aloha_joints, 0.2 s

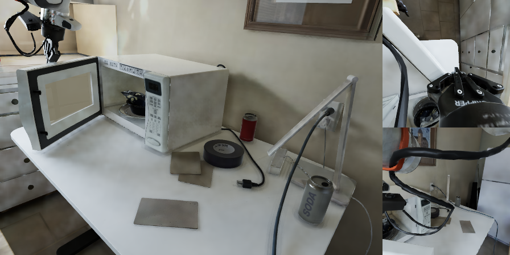R joints -99 -29 138 -92 37 115 33, 432 548 284, -13 26 -96, 12 96 25, 0. Camera 58 -508 479, 71 59 -39, 66 -75 7
[-1.725, -0.503, 2.410, -1.600, 0.654, 2.004, 0.578, 0.00]

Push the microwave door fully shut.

[-1.634, -0.409, 2.331, -1.715, 0.479, 1.984, 0.611, 0.00]
